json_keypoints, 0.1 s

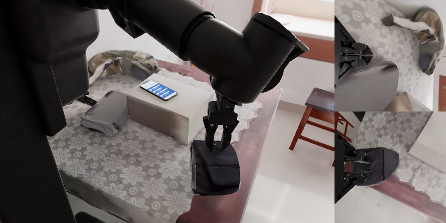R 170 -425 153, 1 0 -100, 41 -91 0, 26. L 306 214 26, 64 0 -77, 1 -100 0, 3. Camera -463 -568 749, 72 37 -59, 46 -89 1
{"right": {"points": [169.5, -425.2, 273.0, 160.7, -404.0, 153.0, 179.9, -446.2, 153.1]}, "left": {"points": [229.6, 213.2, 118.8, 306.2, 202.3, 26.4, 306.0, 225.1, 26.3]}}

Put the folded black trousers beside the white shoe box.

{"right": {"points": [162.5, -412.0, 273.0, 156.4, -403.0, 153.0, 167.3, -419.8, 152.9]}, "left": {"points": [228.7, 225.0, 130.8, 306.2, 214.7, 38.9, 305.8, 238.4, 39.0]}}
